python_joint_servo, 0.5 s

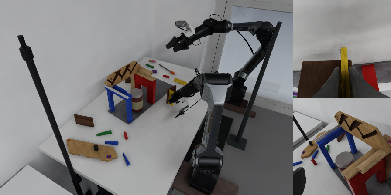R joints 4 74 -60 74 48 -69, 337 -115 317, 58 74 -35, 69 -67 -28, 88. L joints -63 106 -61 52 33 93, 276 -31 60, 58 -18 -80, 32 95 1, 7. Camera -27 787 775, 38 -68 -63, -87 -49 0
right.servo_j([0.063, 1.297, -1.040, 1.286, 0.837, -1.211])
right.gripper.move(0.088)
left.servo_j([-1.106, 1.855, -1.062, 0.899, 0.571, 1.626])
left.gripper.move(0.007)

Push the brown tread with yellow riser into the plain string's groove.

left.servo_j([-1.105, 1.834, -1.063, 0.886, 0.582, 1.644])
left.gripper.move(0.000)
